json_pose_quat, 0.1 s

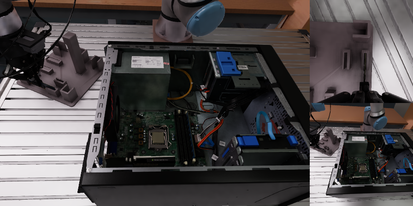R 304 -442 40, 0 1 -100, 90 -44 0, 3. Camera 742 -130 493, -61 6 -79, 4 100 5
{"arm": {"position": [0.304, -0.442, 0.040], "rotation": [0.003, -0.848, -0.530, -0.001], "gripper": 0.003}}

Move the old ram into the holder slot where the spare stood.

{"arm": {"position": [0.304, -0.443, 0.056], "rotation": [0.002, -0.848, -0.530, -0.001], "gripper": 0.000}}
